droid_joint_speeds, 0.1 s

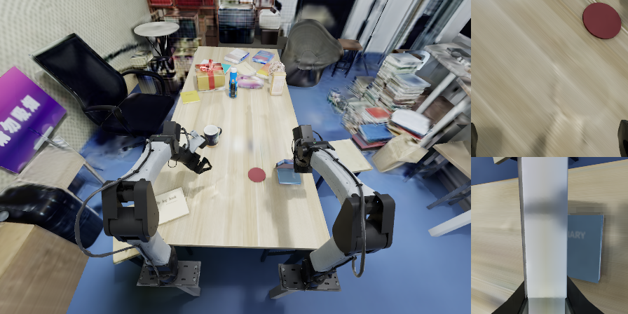R joints 8 92 76 -47 19 98, 393 -252 168, 48 -27 -83, -86 1 -50, 18. L joints 1 95 77 -47 32 34, 386 170 163, 36 -52 -77, -68 -72 16, 98. Camera -113 34 802, 64 -1 -77, 2 -100 3

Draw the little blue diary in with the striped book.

[0.06, -0.35, -0.30, -0.11, 0.02, 0.04, 1.00, 0.00, 0.00, 0.00, 0.00, 0.00, 0.00, 0.00]
